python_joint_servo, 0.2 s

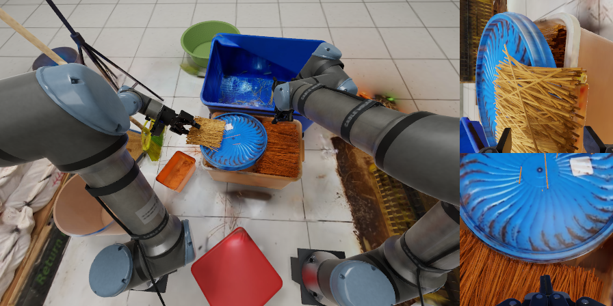R joints -71 -113 -100 -61 113 -86, 560 -146 352, -17 36 -92, 96 25 -8, 0. L joints -65 -118 -106 -84 47 -137, 527 200 305, -13 -82 -56, -2 57 -82, 74. Camera 71 -3 1015, 44 5 -89, 6 -100 -3
right.servo_j([-1.241, -1.967, -1.739, -1.061, 1.973, -1.500])
right.gripper.move(0.000)
left.servo_j([-1.138, -2.062, -1.857, -1.471, 0.814, -2.383])
left.gripper.move(0.074)

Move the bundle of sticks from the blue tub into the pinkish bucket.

right.servo_j([-1.241, -1.967, -1.739, -1.061, 1.971, -1.500])
left.servo_j([-1.147, -2.067, -1.869, -1.447, 0.806, -2.405])
left.gripper.move(0.073)
